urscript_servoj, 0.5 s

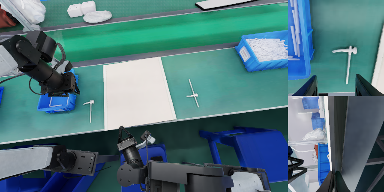R joints 92 138 48 74 61 105, 136 120 10, 86 49 -14, -13 -5 -99, 4. L joints 5 83 62 -67 2 -10, 246 324 105, 3 -3 -100, 26 -97 4, 44. Camera 49 -4 556, 41 8 -91, 9 -100 -5
servoj([1.6012, 2.4033, 0.8331, 1.2890, 1.0597, 1.8402]) # right
rq_move(245) # right
servoj([0.0825, 1.4530, 1.0783, -1.1664, 0.0320, -0.1814]) # left
rq_move(140) # left

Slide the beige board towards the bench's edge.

servoj([1.6797, 2.3776, 0.8056, 1.2033, 1.1315, 1.8967]) # right
rq_move(255) # right
servoj([0.3390, 1.5438, 1.2401, -1.2791, 0.0803, 0.1239]) # left
rq_move(139) # left
